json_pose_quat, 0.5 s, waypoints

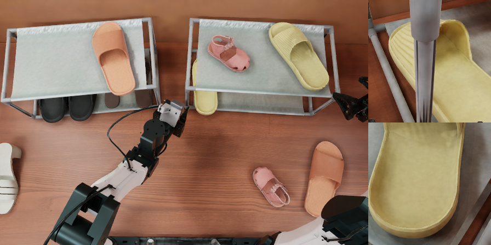R 450 -450 284, 73 42 -53, 50 -87 0, 92. L 448 22 139, 84 -45 -31, -47 -88 0, 46. Camera 152 6 969, 28 0 -96, 1 -100 0
{"right": {"position": [0.450, -0.450, 0.284], "rotation": [0.125, -0.846, -0.226, -0.466], "gripper": 0.092}, "left": {"position": [0.448, 0.022, 0.139], "rotation": [0.145, 0.785, -0.197, 0.570], "gripper": 0.046}}

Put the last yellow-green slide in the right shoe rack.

{"right": {"position": [0.488, -0.416, 0.210], "rotation": [0.125, -0.846, -0.223, -0.469], "gripper": 0.093}, "left": {"gripper": 0.045}}
